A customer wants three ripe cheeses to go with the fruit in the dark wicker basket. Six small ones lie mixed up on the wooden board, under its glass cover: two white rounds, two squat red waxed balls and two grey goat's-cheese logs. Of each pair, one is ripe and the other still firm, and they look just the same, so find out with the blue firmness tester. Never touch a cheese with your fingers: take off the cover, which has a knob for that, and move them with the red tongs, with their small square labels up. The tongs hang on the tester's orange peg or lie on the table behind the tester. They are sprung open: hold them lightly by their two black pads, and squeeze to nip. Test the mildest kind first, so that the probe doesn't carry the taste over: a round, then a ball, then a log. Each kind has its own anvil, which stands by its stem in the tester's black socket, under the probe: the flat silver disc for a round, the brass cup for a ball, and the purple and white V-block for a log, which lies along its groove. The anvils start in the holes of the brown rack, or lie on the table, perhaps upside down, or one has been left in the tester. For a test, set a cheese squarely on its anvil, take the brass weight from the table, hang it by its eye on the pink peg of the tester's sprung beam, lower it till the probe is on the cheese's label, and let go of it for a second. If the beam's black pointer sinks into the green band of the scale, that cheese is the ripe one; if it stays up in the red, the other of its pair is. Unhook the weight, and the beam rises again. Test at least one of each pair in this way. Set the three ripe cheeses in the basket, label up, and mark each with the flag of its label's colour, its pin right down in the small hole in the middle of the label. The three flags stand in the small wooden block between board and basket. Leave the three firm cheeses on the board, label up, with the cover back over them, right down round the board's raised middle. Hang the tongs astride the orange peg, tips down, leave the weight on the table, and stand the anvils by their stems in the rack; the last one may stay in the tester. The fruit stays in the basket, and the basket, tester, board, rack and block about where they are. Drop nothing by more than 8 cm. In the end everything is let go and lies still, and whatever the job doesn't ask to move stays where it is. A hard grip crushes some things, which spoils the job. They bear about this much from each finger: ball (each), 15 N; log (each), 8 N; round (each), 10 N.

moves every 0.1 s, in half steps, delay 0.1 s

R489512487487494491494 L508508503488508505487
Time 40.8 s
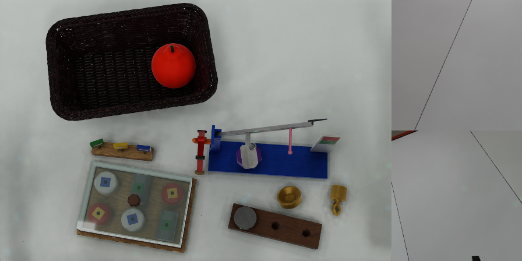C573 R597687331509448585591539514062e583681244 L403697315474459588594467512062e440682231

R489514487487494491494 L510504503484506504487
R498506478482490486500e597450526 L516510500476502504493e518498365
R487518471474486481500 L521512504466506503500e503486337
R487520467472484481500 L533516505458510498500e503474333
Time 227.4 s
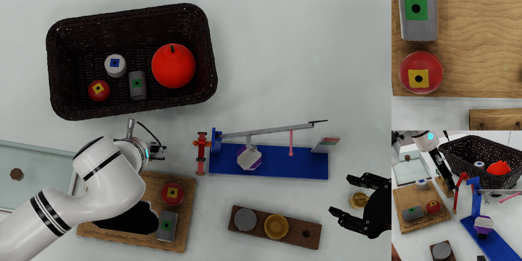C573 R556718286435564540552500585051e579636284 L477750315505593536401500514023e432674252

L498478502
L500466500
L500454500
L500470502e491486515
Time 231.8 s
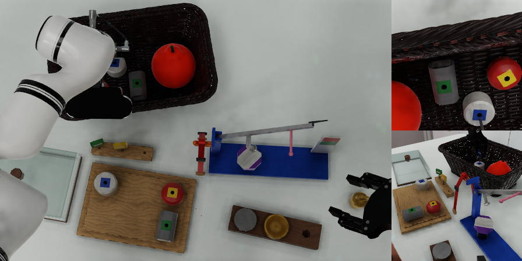C573 R556718286435564540552500585051e579636284 L462740357501592540400500501023e442657275

L498516498
L496512496
L498510498
L498514500
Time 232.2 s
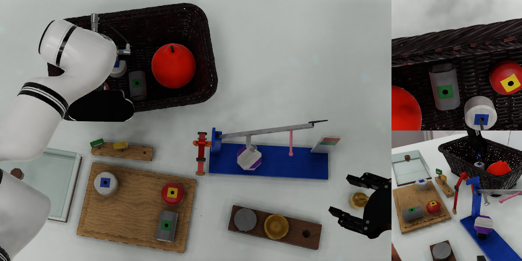C573 R556718286435564540552500585051e579636284 L462743357501591540400500501024e443658274

L498512498
hold
hold
hold
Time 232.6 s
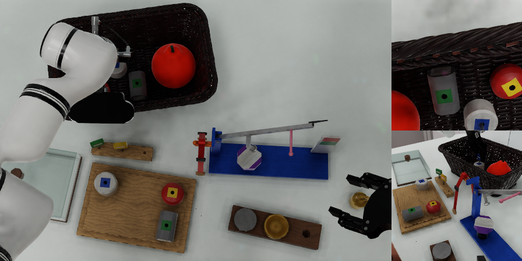C573 R556718286435564540552500585051e579636284 L462744357501592540400500501024e443658274

hold
L498500500502498500514
L498500500502498500513
L498502498500500500510
L498500498
hold
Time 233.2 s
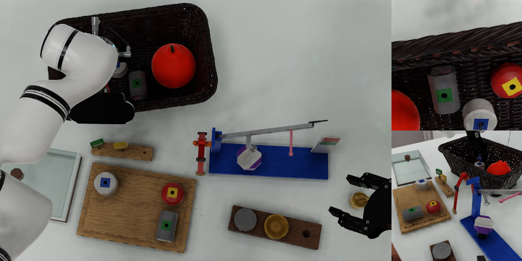C573 R556718286435564540552500585051e579636284 L462744357500591541400500501035e443659274

hold
hold
L498462482
L498424462
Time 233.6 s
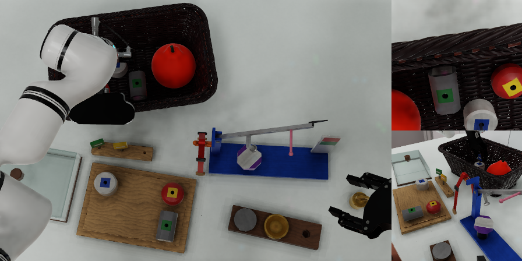C573 R556718286435564540552500585051e579636284 L462743356501591541400501501035e442659273

L495434452498498502500
L495460446
L502474443496498500500
L500480442496496500500
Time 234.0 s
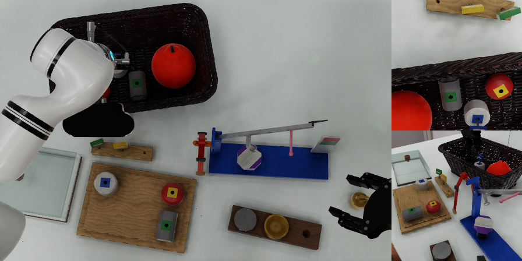C573 R556718286435564540552500585051e579636284 L463731346500592540400501500035e434662269

L502480441496496500500e497524474
L504482439496496500500e502524476
L510484439
L508484441496498500500
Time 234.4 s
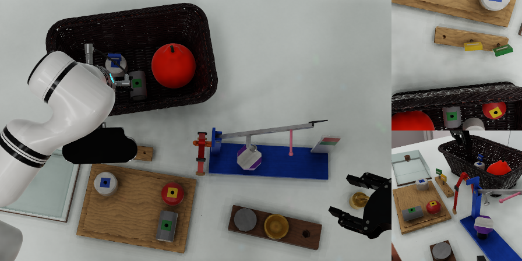C573 R556718286435564540552500585051e579636284 L464726334499593538400500496035e433666264

L506492439494496501500
L508500439496496500500
L504504463
L502520478496498500500
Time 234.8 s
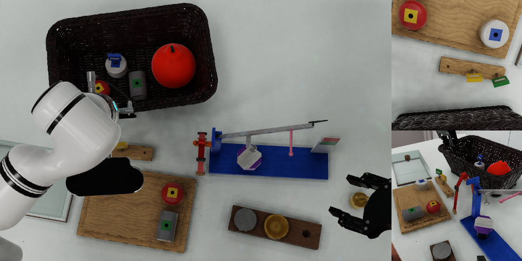C573 R556718286435564540552500585051e579636284 L465725322498594535400500494035e432669260

L502532480498496500500
L506534479498496498500
L505518489
L502516496
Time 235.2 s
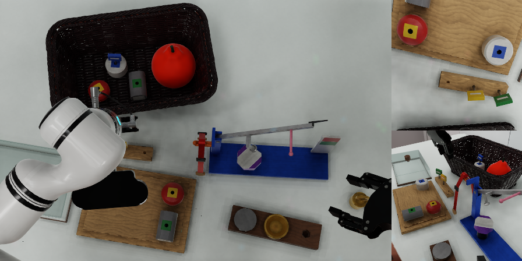C573 R556718286435564540552500585051e579636284 L466730318497594534400500492035e433671257

L502518496e492498499
L501520494498498500500e490496501
L498516496
L502512498
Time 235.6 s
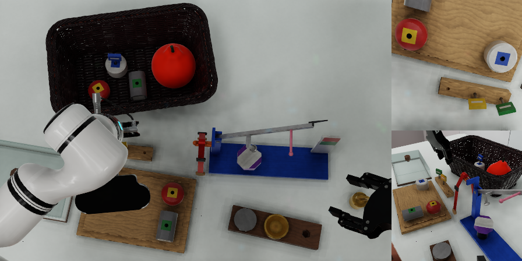C573 R556718286435564540552500585051e579636284 L466733317497594533400500491035e432671256

L502512498
L502514498
L502512496498498500500
L502508498e494494505
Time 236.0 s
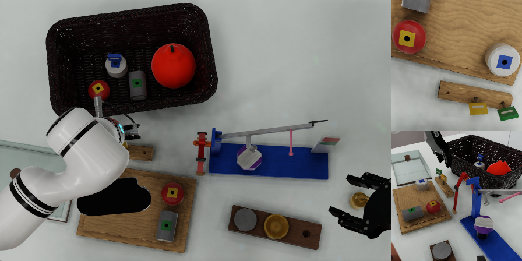C573 R556718286435564540552500585051e579636284 L466736317497595532400500490035e432672256

Le492494505
L500498504
hold
hold
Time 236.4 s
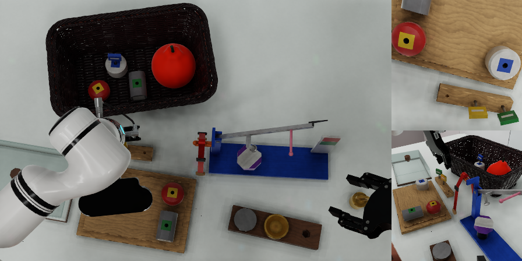C573 R556718286435564540552500585051e579636284 L466737317496595532401499490035e431671256

L502498502
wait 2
L503520492496500498500
L504544481492498497500
L501558488492498499500
L500556502
L498532504
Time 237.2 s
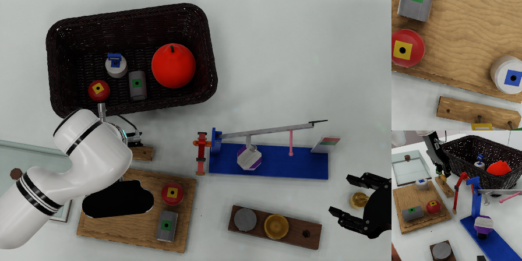C573 R556718286435564540552500585051e579636284 L466745316497596528401500489035e432672255

L500520500
L498520502
L498514500498498500465e495494507
L498506498498498500465e493494507
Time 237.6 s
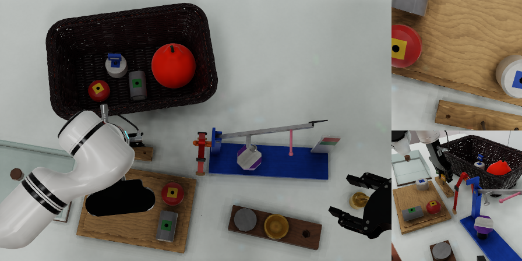C573 R556718286435564540552500585051e579636284 L466750316497596528401500489029e433673255

L500500500500500500477
L500502500500500500477
L500500500500500500477
L498496498
L498490498
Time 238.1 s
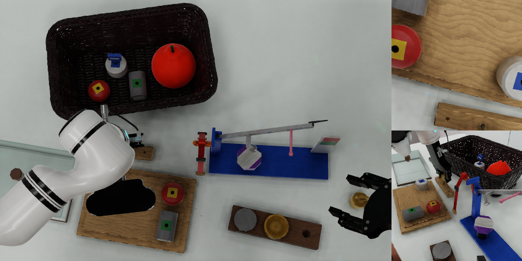C573 R556718286435564540552500585051e579636284 L466750316497596528401500489024e432672256

L496484498
L498480500
L498466500
L500454500
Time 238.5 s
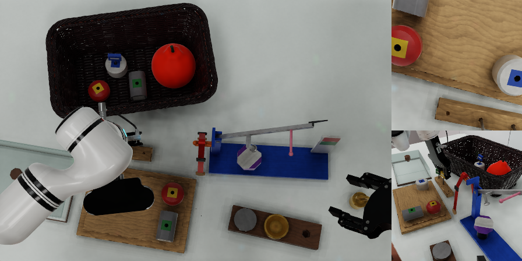C573 R556718286435564540552500585051e579636284 L466746316497596527401500489024e432671256

L498470502
L500492502
hold
hold
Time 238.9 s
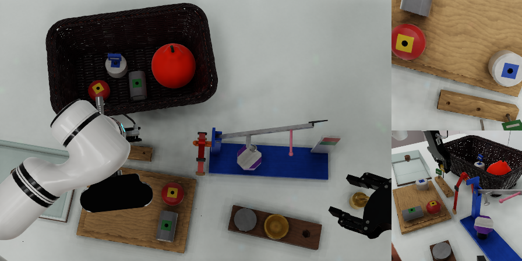C573 R556718286435564540552500585051e579636284 L466741316497596528401500489024e431670258

L495458509502496500490
L492416517504494500490
L489400531504494502490
L485404534504492502490
L484430544504494502490e512472535
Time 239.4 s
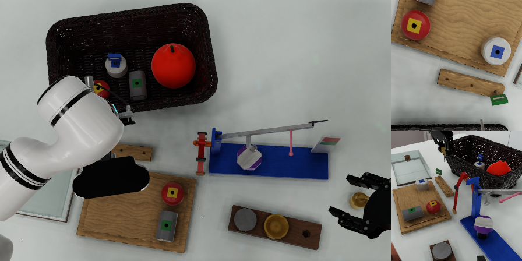C573 R556718286435564540552500585051e579636284 L464726320495596529401500484024e431665264

L481458548504494502490e511478527
L479484550502494500490
L478496557502496500490
L477512555504494502490
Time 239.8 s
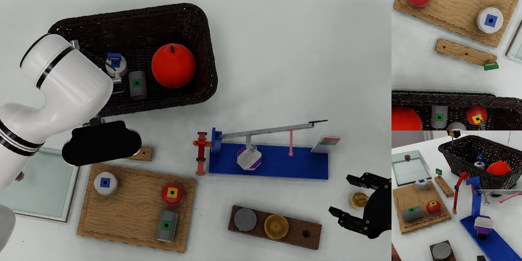C573 R556718286435564540552500585051e579636284 L460718330494595531402500480024e432660270

L481524552504494502490
L484540540
L489550531502496500490
L494554519
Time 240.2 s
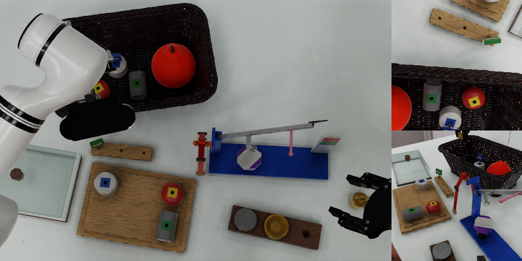C573 R556718286435564540552500585051e579636284 L456724340492594533403500476024e433659271

L495546513e517520490
L497540506500498500490e515518490
L498524502
L498520500
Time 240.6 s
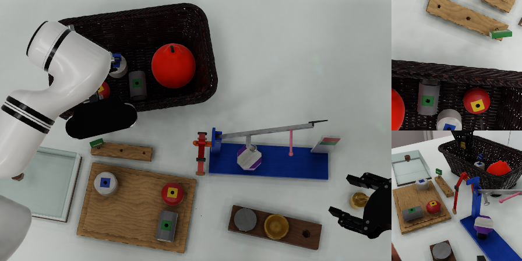C573 R556718286435564540552500585051e579636284 L455733343492594533403500475024e436661270

L498522502
L498522500
L498518500
L498516500
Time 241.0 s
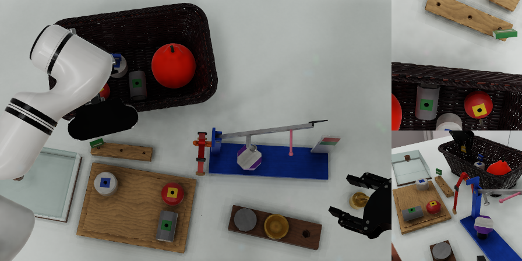C573 R556718286435564540552500585051e579636284 L455736344492594533403500475024e437662270

L498518500
L498518500
L500514500
L500508500
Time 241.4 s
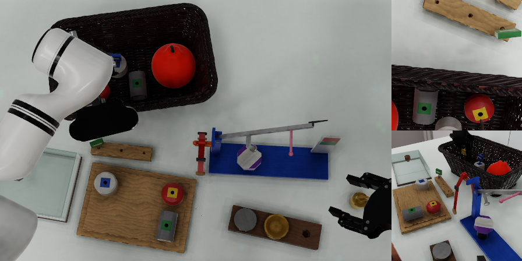C573 R556718286435564540552500585051e579636284 L454739344492594533403500475024e438662270

hold
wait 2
L500504498
L500510498
L500514496
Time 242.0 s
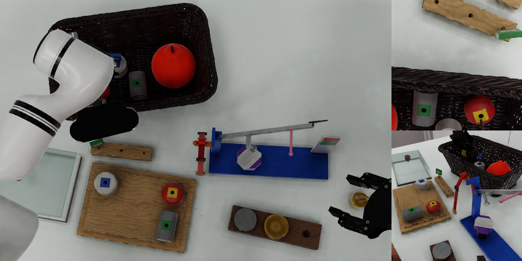C573 R556718286435564540552500585051e579636284 L455740344492594533403500475023e438663270

L498516496
L498512498
L498512498
L500514498
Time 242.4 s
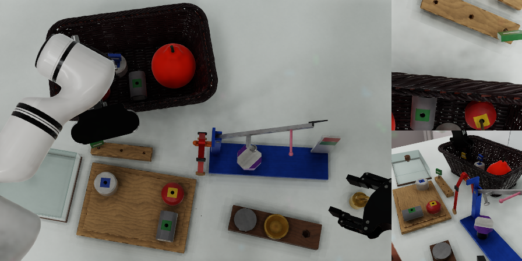C573 R556718286435564540552500585051e579636284 L454742344492594533403500475023e439663269

L500510498
L498506498
L498504498
hold
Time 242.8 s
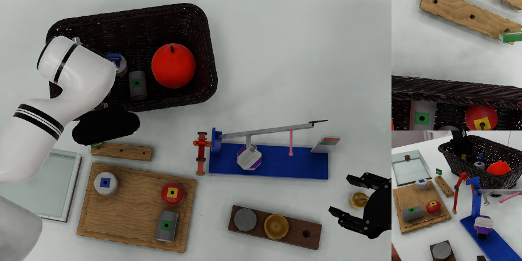C573 R556718286435564540552500585051e579636284 L455744344492594533403500475023e439663269

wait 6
L500500500500500500514
L500500500500500500513
L500500500500500500510
hold
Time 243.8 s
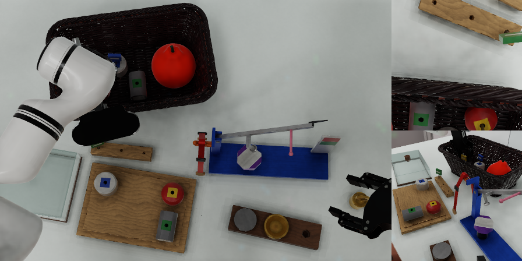C573 R556718286435564540552500585051e579636284 L454744344491594533403500475034e439663269

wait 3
L503458486
L507416471
L502418464500498500500
L496438458500494500500
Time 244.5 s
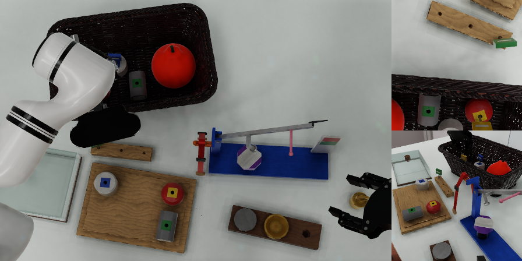C573 R556718286435564540552500585051e579636284 L456733340492594533403500475035e436664268

L495468446498494500500
L496488438498494500500
L495502432498494500500
L497504434498494500500
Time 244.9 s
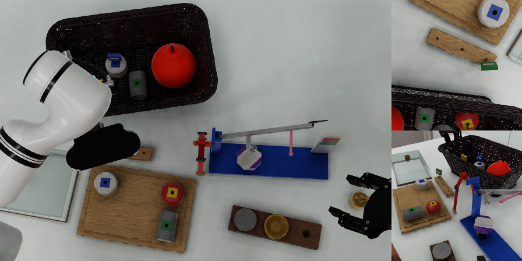C573 R556718286435564540552500585051e579636284 L456727329490594533404500471035e433666264

L496504460e502520476
L497512470e502518476
L499518466500496500500
L498520462
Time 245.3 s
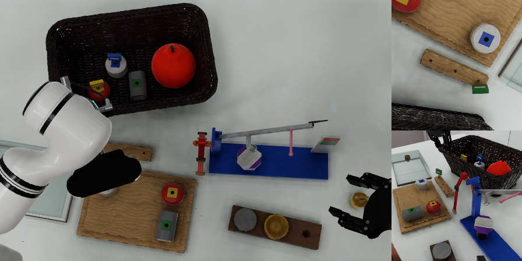C573 R556718286435564540552500585051e579636284 L455729321489594532405500468035e432670258

L500510480
L499512492498498500500
L500518498500496500500
L500520498
